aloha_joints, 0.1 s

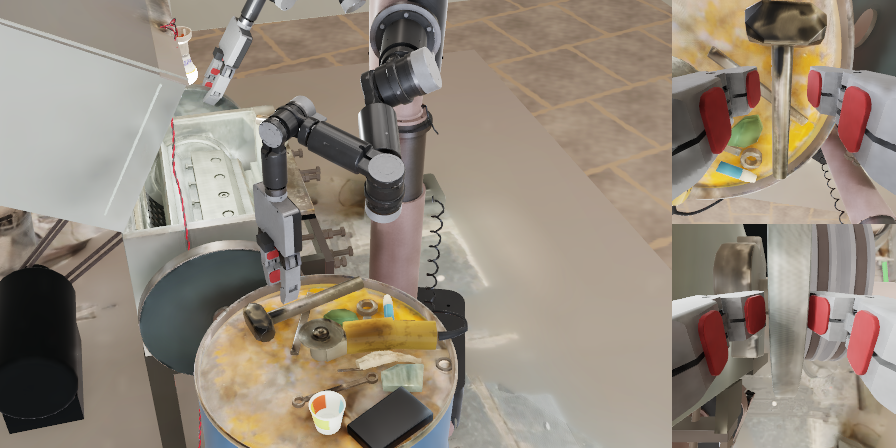R joints -49 72 -148 78 29 -63 -152, 632 -296 68, 47 18 -87, 36 -93 0, 32. L joints -62 -20 61 -126 -76 99 -63, 236 606 99, 0 -1 -100, 58 -81 0, 55. Torso joints 207. Base. Head 14 58. Camera -54 1996 1378, 9 -79 -61, -99 -12 0
[-1.077, -0.344, 1.069, -2.203, -1.324, 1.731, -1.100, 0.52, -0.863, 1.258, -2.586, 1.359, 0.498, -1.091, -2.658, 0.31, 0.207, 0.000, 0.000, 0.000, 0.246, 1.012]

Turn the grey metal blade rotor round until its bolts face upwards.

[-1.077, -0.344, 1.069, -2.203, -1.324, 1.731, -1.100, 0.52, -0.862, 1.247, -2.585, 1.383, 0.502, -1.105, -2.655, 0.47, 0.207, 0.000, 0.000, 0.000, 0.244, 1.014]
